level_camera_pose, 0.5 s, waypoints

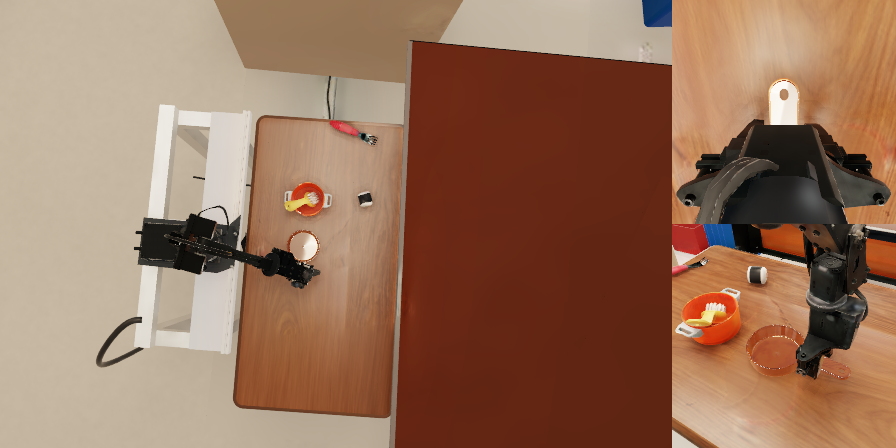R -85 1269 -10, 0 100 0, -100 0 9, 34. Camera 1300, 0 100 8, 100 0 0
R479817248500600500400500509034

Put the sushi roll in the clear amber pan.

R479817247500600499400500509035
